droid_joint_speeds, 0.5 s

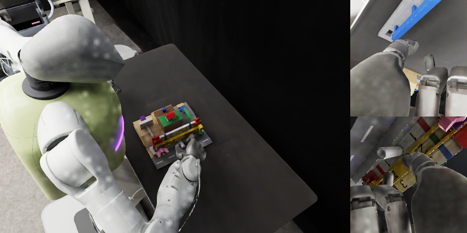R joints 32 -60 25 102 -91 -10 1, 389 -119 71, 3 72 -69, -100 3 -2, 26, tips -42 -75 199, -38 -108 198, -20 -74 103, 1 -77 96, 20 -84 87. L joints 95 -114 -55 134 -137 -8 -22, 232 298 75, 23 -6 -97, 97 5 23, 21, tips -44 78 198, -41 106 197, -20 74 102, 0 76 96, 18 82 86. Camera 68 -598 1023, 30 52 -80, 86 -50 0

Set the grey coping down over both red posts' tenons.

[0.00, 0.00, 0.00, 0.00, 0.00, 0.00, 0.00, 0.70, 0.000, 0.000, 0.000, 0.000, 0.000, 0.000, 0.000, 0.000, 0.000, 0.000, 0.000, 0.000, 0.000, 0.000, 0.000, -0.11, -0.22, -0.05, 0.01, -0.04, -0.08, -0.11, 0.75, 0.000, 0.000, 0.000, 0.000, 0.000, 0.000, 0.000, 0.000, 0.000, 0.000, 0.000, 0.000, 0.000, 0.000, 0.000]
